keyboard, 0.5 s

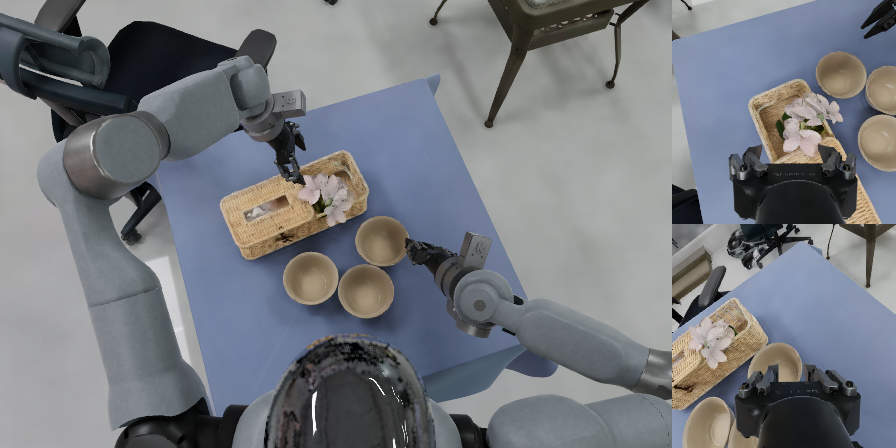R 157 1182 451, -25 74 62, 92 39 -9, 34. L -73 1137 606, 32 95 2, 2 1 -100, 80. Camera 1307, -1 92 38, 100 1 0

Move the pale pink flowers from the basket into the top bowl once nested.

R> d4 f32 s7 k6 e9 j5 L> d3 f1 s8 e3 j2
